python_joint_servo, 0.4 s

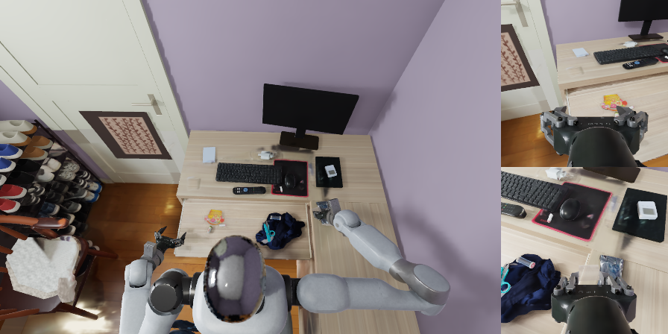R joints 30 2 -95 114 87 -31 10, 438 -364 140, 51 17 -84, 31 -95 -1, 43. L joints 128 -72 -75 -137 -28 31 30, 305 346 202, 80 -20 -57, -25 -97 -2, 102. Camera -100 -45 1422, 53 3 -85, 2 -100 -2
right.servo_j([0.524, 0.042, -1.656, 1.991, 1.513, -0.548, 0.172])
right.gripper.move(0.043)
left.servo_j([2.234, -1.265, -1.308, -2.384, -0.481, 0.537, 0.531])
left.gripper.move(0.102)

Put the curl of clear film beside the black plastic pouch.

right.servo_j([0.538, -0.042, -1.637, 1.897, 1.455, -0.570, 0.061])
right.gripper.move(0.033)
